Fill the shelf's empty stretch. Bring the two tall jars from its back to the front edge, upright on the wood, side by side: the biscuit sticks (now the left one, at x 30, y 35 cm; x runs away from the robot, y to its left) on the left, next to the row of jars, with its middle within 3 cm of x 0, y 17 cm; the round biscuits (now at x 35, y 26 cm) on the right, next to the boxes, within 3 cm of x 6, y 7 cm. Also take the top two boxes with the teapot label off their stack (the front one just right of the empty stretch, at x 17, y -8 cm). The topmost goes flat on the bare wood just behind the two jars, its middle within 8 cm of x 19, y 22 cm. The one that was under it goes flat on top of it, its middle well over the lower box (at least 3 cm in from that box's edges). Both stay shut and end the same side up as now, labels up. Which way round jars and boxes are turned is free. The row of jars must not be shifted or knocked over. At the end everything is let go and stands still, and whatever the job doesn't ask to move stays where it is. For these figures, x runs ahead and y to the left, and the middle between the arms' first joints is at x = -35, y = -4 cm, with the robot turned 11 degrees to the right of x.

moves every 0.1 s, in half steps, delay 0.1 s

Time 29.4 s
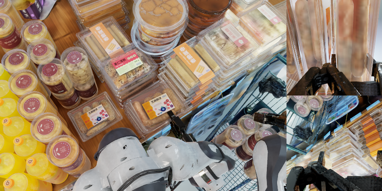C565 R606699323504589546401499511088e564657180 L528759347452506588497400505052e493658273

L500488500
L500488500
L502492500
L500494500
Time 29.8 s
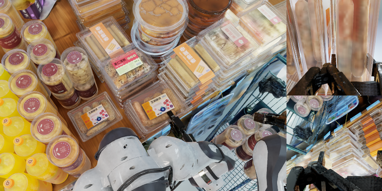C565 R606699323504589546401499511088e564657180 L528759347452505588497400504052e493658274

hold
hold
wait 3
L473496489500494500490
L445492475498488500490
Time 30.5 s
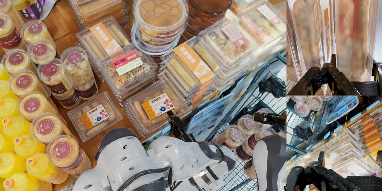C565 R606699323504589546401499511088e564657180 L528758347452505587498400504052e493657273

L435490471498486498490
L442490469498490498490
L440496469500490498490
L438498469500492498490
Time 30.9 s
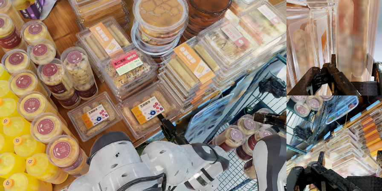C565 R606699323504589546401499511088e564657180 L516756341445505583497400505052e488654269

R473506513502494500500 L443498471498494498490
R447510527504486502500 L446498469498494498490
R432514536506484502500 L442500467500494498490
R438514535506484502493 L442502467500496500490
